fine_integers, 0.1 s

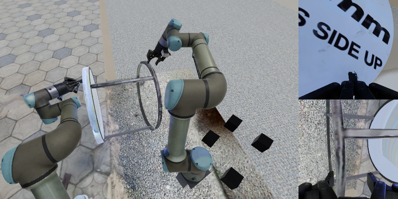R 663 -383 654, 27 33 -90, 24 89 40, 64. L 802 105 614, 35 -90 -26, 90 24 36, 1. Camera -69 118 1321, 53 -34 -77, -54 -84 0
66268,-38315,65427,4266,28301,5516,6392,80195,10491,61434,13344,13149,-5740,72

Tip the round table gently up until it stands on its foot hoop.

66290,-38157,65047,4303,28349,5599,6327,80186,10494,61432,13340,13156,-5729,40
